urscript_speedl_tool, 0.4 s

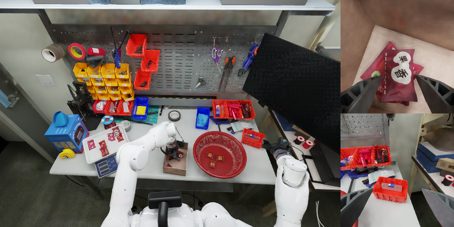R 589 860 558, 23 47 85, 97 0 -26, 77. L 20 1095 589, 17 98 0, 17 -3 -98, 53. Camera 1120, -1 74 67, 100 2 0

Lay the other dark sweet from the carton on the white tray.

speedl(in_tool([0.000, 0.000, 0.000, 0.00, 0.00, 0.00]), a=5) # right
rq_move(0) # right
speedl(in_tool([-0.001, -0.001, -0.001, 0.02, 0.00, 0.00]), a=5) # left
rq_move(219) # left
